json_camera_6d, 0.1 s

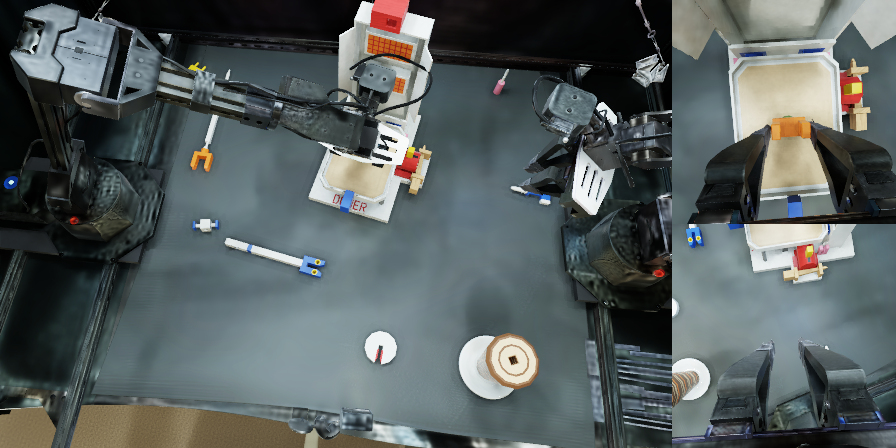R 279 -67 668, -49 10 86, 42 -84 34, 23. L 50 -132 822, 16 -8 98, 94 31 -13, 34. Camera 802, 1 -38 -93
{"right": {"position": [0.279, -0.067, 0.668], "rotation": [-0.761, -0.534, -0.369, 0.423, -0.839, 0.342], "gripper": 0.023}, "left": {"position": [0.050, -0.132, 0.822], "rotation": [0.294, -0.947, -0.128, 0.942, 0.310, -0.128], "gripper": 0.034}}

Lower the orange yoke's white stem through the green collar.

{"right": {"position": [0.279, -0.068, 0.668], "rotation": [-0.760, -0.534, -0.370, 0.422, -0.839, 0.343], "gripper": 0.023}, "left": {"position": [0.050, -0.130, 0.826], "rotation": [0.296, -0.946, -0.130, 0.941, 0.312, -0.127], "gripper": 0.000}}
